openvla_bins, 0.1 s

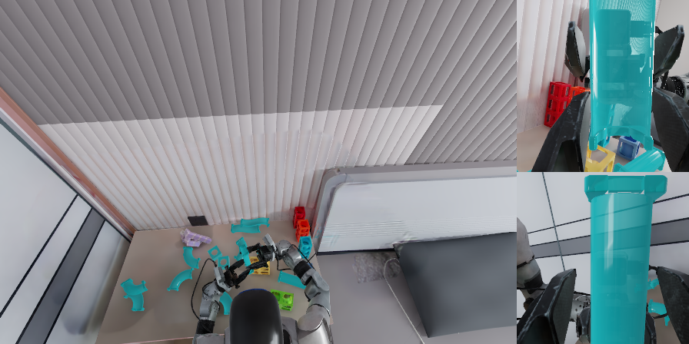R -48 324 821, -88 7 -46, -42 -53 73, 57. L -46 357 849, 77 -63 -3, 41 54 -73, 39. Camera 1051, -3 -66 -75

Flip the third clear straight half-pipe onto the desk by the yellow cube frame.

132 127 129 128 128 128 181 125 130 127 128 128 128 0
